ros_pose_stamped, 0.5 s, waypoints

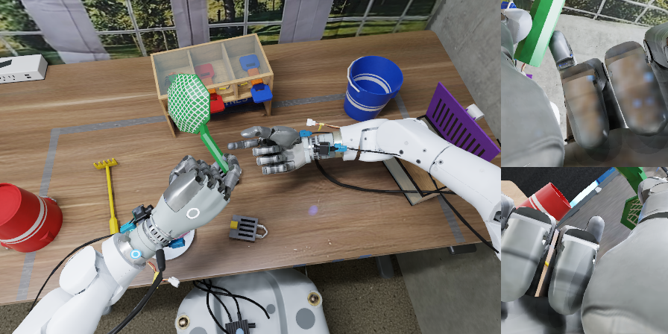R 505 -24 220, -28 79 55, -5 -58 81, 39, tips -59 -137 234, -56 -186 236, -23 -143 136, -2 -144 133, 17 -150 125. L 452 16 245, 94 -23 -26, 7 -60 80, 15, tips -74 151 216, -75 176 218, -45 148 126, -24 151 123, -4 157 116. Camera 158 3 772, 46 -6 -89, -15 -99 -1
right_pose: {position: {x: 0.5052, y: -0.0244, z: 0.2197}, orientation: {x: 0.138, y: -0.455, z: -0.879, w: 0.041}}
right_gripper: {position: 0.0394}
right_thumb: {thumb_x: -0.0591, thumb_y: -0.1373, thumb_z: 0.2344}
right_index: {index_x: -0.0556, index_y: -0.1861, index_z: 0.2355}
right_middle: {middle_x: -0.0232, middle_y: -0.1425, middle_z: 0.1363}
right_ring: {ring_x: -0.0022, ring_y: -0.1442, ring_z: 0.1330}
right_little: {little_x: 0.0175, little_y: -0.1502, little_z: 0.1252}
left_pose: {position: {x: 0.4518, y: 0.0159, z: 0.2453}, orientation: {x: 0.740, y: 0.284, z: 0.501, w: 0.346}}
left_gripper: {position: 0.0154}
left_thumb: {thumb_x: -0.0743, thumb_y: 0.1506, thumb_z: 0.2164}
left_index: {index_x: -0.0754, index_y: 0.1757, index_z: 0.2184}
left_middle: {middle_x: -0.0449, middle_y: 0.1480, middle_z: 0.1257}
left_ring: {ring_x: -0.0241, ring_y: 0.1506, ring_z: 0.1231}
left_little: {little_x: -0.0044, little_y: 0.1568, little_z: 0.1158}

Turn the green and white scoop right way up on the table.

right_pose: {position: {x: 0.4956, y: 0.0102, z: 0.2405}, orientation: {x: 0.145, y: -0.447, z: -0.881, w: 0.055}}
right_gripper: {position: 0.0419}
right_index: {index_x: -0.0555, index_y: -0.1857, index_z: 0.2355}
left_pose: {position: {x: 0.4513, y: 0.0157, z: 0.2457}, orientation: {x: 0.740, y: 0.284, z: 0.501, w: 0.347}}
left_gripper: {position: 0.0003}
left_thumb: {thumb_x: -0.0744, thumb_y: 0.1505, thumb_z: 0.2165}
left_index: {index_x: -0.0757, index_y: 0.1765, index_z: 0.2186}
